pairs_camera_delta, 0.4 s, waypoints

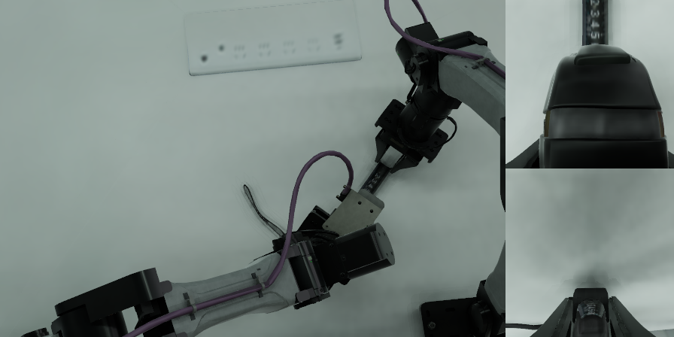R 219 -11 1054, -28 58 77, 80 58 -14, 23. L 134 97 1015, 30 -21 93, 81 57 -13, 48. Camera 1053, 0 -21 -98

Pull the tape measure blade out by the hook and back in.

R: position x=-26 y=+38 z=-8 rotation rx=+0.5 ry=+0.6 rz=+0.4 grip=-6 | L: rotation rx=+0.0 ry=+0.0 rz=-0.2 grip=-43
